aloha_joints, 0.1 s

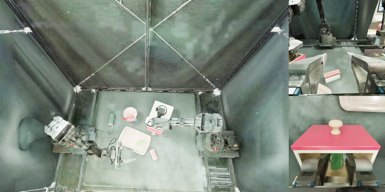R joints -11 20 11 -13 62 107, 114 -77 58, 19 -8 -98, 35 94 -1, 25. L joints -33 2 59 -37 -67 17, -112 67 199, 1 -100 -1, -100 -1 -1, 40. Camera -221 -1 1237, 44 1 -90, 3 -100 0
[-0.575, 0.039, 1.030, -0.641, -1.172, 0.299, 0.78, -0.184, 0.341, 0.199, -0.225, 1.085, 1.862, 0.49]

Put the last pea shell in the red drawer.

[-0.575, 0.039, 1.030, -0.641, -1.172, 0.299, 0.79, -0.184, 0.341, 0.199, -0.226, 1.085, 1.863, 0.30]
